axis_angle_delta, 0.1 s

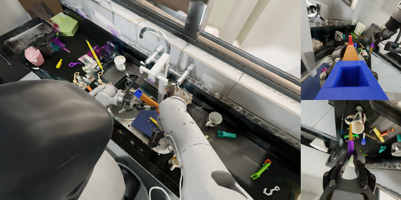R 329 -207 206, -12 -43 -90, 92 29 -26, 17. L 427 23 193, 41 -91 0, -81 -36 46, 19. Camera 149 -174 931, 35 28 -89, 62 -78 0

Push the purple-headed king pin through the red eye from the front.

right position: -0.5 1.8 1.1; rotation: 0.49 0.25 -0.83 8.9; gripper: 0.0
left position: 0.9 -2.4 1.4; rotation: -0.67 -0.73 0.12 8.5; gripper: 0.8
